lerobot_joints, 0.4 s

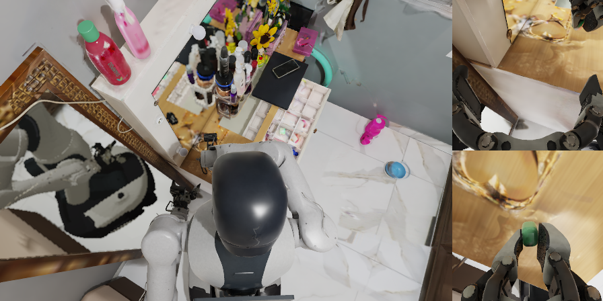R joints 9 -107 -45 -71 95 49 -11, 400 97 183, 34 1 -94, 2 -100 0, 17. L joints 139 -82 -90 -114 87 -6 19, 253 239 224, 96 -15 -25, -15 -99 0, 121. Camera 29 34 1449, 30 0 -95, -3 -100 -1
{"right_j1.pos": 8.8, "right_j2.pos": -107.0, "right_j3.pos": -44.5, "right_j4.pos": -71.2, "right_j5.pos": 94.9, "right_j6.pos": 49.1, "right_j7.pos": -11.0, "right_grip.pos": 14, "left_j1.pos": 138.6, "left_j2.pos": -82.5, "left_j3.pos": -90.4, "left_j4.pos": -114.4, "left_j5.pos": 87.3, "left_j6.pos": -5.6, "left_j7.pos": 19.4, "left_grip.pos": 100}

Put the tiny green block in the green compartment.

{"right_j1.pos": 11.8, "right_j2.pos": -99.6, "right_j3.pos": -45.0, "right_j4.pos": -77.8, "right_j5.pos": 95.9, "right_j6.pos": 47.6, "right_j7.pos": -13.1, "right_grip.pos": 0, "left_j1.pos": 138.6, "left_j2.pos": -82.5, "left_j3.pos": -90.4, "left_j4.pos": -114.4, "left_j5.pos": 87.3, "left_j6.pos": -5.6, "left_j7.pos": 19.4, "left_grip.pos": 100}
